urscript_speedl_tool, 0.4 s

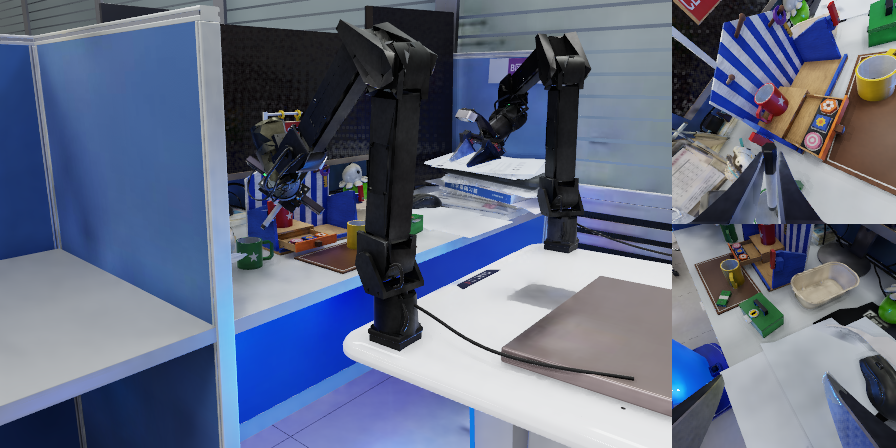R 321 197 1425, -76 62 -19, -25 -1 97, 87. L -104 228 1110, -7 45 89, 81 55 -21, 12. Camera 365, 0 25 97, 100 0 0

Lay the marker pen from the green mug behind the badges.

speedl(in_tool([0.000, 0.000, 0.000, 0.00, 0.00, 0.00]), a=5) # right
rq_move(1) # right
speedl(in_tool([0.080, 0.066, 0.015, -0.33, -0.54, 0.28]), a=5) # left
rq_move(237) # left
